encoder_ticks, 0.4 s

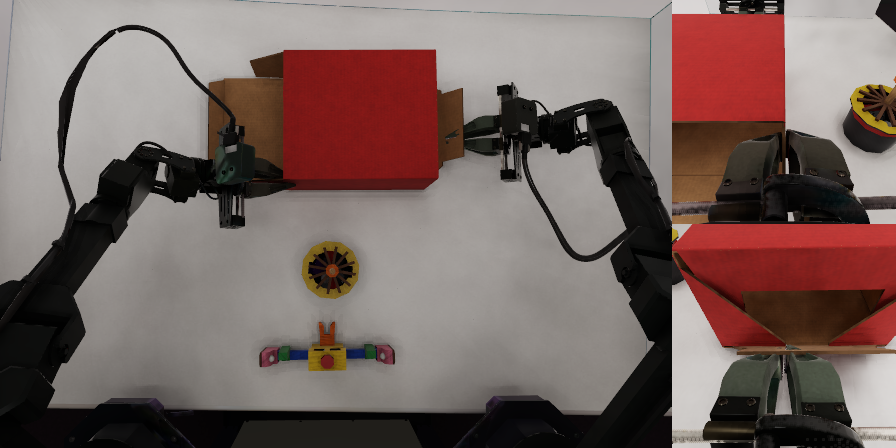R joints -13 52 -12 -121 -78 49, 490 -216 51, -1 86 -51, 100 0 -2, 0. L joints -6 36 13 108 -62 -48, 416 62 84, -1 -85 -53, -100 0 1, 3. Camera 298 -4 854, 7 -1 -100, -1 -100 1
1898,2641,1913,667,1156,2603,0,1981,2460,2202,3272,1344,1498,3

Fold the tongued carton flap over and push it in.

1925,2617,1918,685,1162,2621,0,1984,2467,2198,3272,1347,1508,0
